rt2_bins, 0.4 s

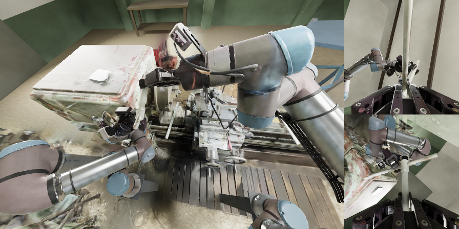R 267 203 951, 5 95 -31, -69 26 68, 19. L 230 237 858, 8 -70 71, 20 71 67, 12. Camera 31 77 1162, 54 14 -83, 14 -99 -7

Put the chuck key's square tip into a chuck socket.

0 128 128 129 128 127 128 94 128 128 128 129 128 129 255
